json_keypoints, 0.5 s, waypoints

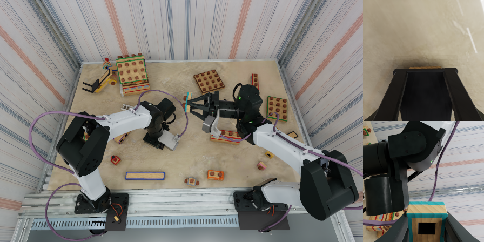R 264 -35 282, 13 99 0, 13 -1 99, 31. L 251 96 30, 3 -2 -100, -88 47 -3, 51. Camera -113 -6 845, 49 0 -87, -2 -100 -1
{"right": {"points": [247.7, -154.2, 282.6, 260.6, -34.9, 257.2, 267.1, -35.6, 307.3]}, "left": {"points": [247.6, 98.1, 149.8, 220.0, 113.0, 28.7, 282.6, 79.6, 31.1]}}

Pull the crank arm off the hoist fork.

{"right": {"points": [247.6, -154.2, 282.7, 262.5, -35.1, 272.5, 265.0, -35.4, 292.4]}, "left": {"points": [243.9, 95.3, 144.2, 232.1, 104.2, 24.2, 258.5, 89.6, 24.3]}}
